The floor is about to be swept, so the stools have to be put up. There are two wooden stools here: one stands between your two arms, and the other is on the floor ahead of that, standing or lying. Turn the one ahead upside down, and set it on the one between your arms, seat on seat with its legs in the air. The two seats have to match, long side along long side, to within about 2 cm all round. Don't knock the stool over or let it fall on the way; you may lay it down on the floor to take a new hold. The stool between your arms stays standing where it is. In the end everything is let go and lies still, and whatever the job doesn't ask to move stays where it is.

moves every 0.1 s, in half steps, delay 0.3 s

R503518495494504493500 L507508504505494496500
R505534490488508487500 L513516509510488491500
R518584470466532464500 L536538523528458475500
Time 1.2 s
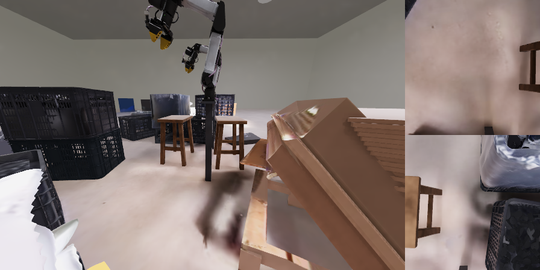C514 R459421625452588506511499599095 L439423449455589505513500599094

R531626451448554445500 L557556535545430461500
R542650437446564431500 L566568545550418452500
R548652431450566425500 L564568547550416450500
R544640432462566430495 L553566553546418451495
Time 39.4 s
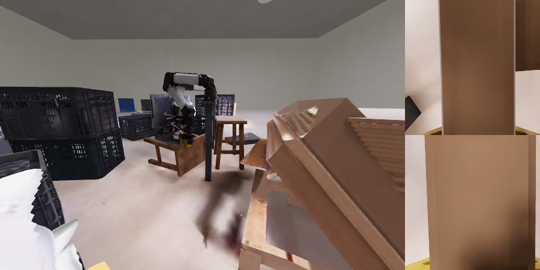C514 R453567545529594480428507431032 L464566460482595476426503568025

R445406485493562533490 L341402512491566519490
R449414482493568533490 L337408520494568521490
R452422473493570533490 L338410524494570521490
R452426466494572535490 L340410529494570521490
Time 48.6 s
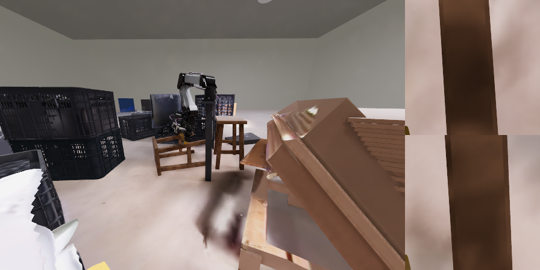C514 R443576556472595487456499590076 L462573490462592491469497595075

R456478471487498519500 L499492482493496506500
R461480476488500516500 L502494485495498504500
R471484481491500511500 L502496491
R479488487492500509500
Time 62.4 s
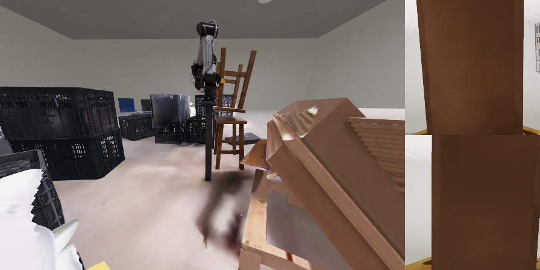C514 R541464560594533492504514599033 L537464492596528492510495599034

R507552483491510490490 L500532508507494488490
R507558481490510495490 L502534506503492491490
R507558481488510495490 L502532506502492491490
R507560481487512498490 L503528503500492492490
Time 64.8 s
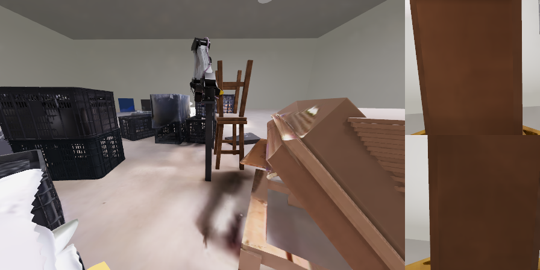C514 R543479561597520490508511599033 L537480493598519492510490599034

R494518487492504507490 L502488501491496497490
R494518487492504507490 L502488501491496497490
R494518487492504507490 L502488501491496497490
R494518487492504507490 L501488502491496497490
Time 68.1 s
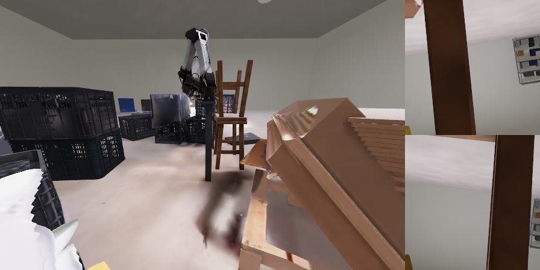C514 R519483556587545480514516598074 L517475498592539506499486599073

R508494546520482502500 L493508471484512511500
R506498540516484504500 L493508475488510508500
R503502532513486502500 L494508481492510507500
R503506524509490503500 L496506487495508504500
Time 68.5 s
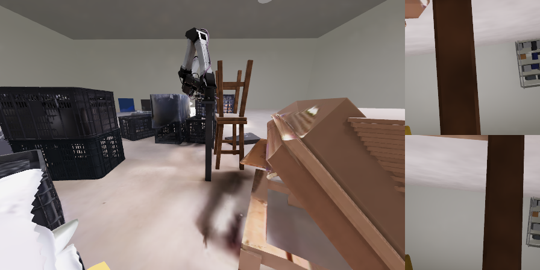C514 R520482559588546484512512599074 L517475496591541503501490600073

R501506516507492502500 L498504492497506503500
R501506510
R501504504
hold
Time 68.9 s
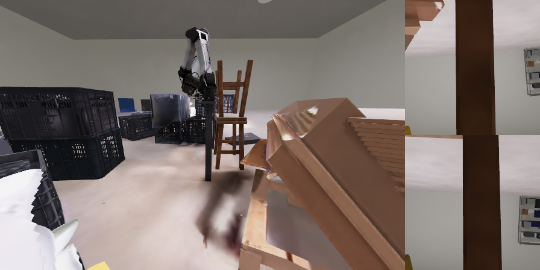C514 R520482562588547491506507600074 L516476494590544498505495600073

hold
hold
hold
hold
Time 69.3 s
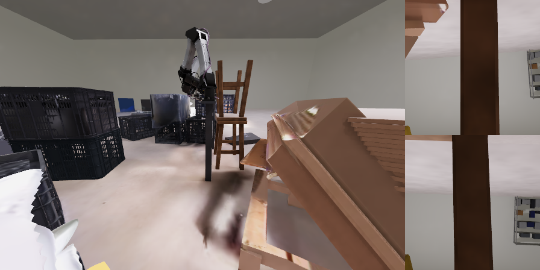C514 R520482563588547492506506600074 L516476494590544497506495600073

hold
hold
hold
hold
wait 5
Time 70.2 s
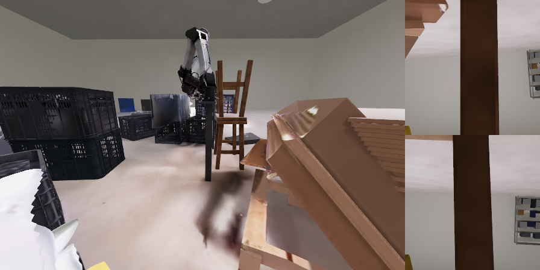C514 R520482563588547492506506600074 L516476494590544497506495600073

done
